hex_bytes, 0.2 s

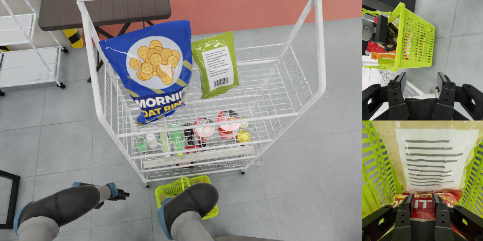R 31 1539 131, 31 95 7, -24 0 97, 30. L -329 1452 176, 84 53 -7, -53 81 -23, 50. Camera 1651, 0 91 42, 100 -1 0

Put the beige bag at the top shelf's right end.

7CE7F880F800800800A66800800800800800800698
